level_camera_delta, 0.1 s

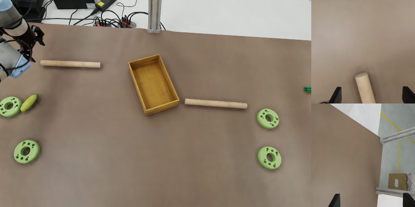R 860 566 421, 59 70 39, 73 -67 11, 88. L -496 759 560, -9 99 10, 29 -7 95, 87. Camera 834, 4 92 39, 100 -4 0

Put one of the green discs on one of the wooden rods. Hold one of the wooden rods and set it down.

L564511490492476491500
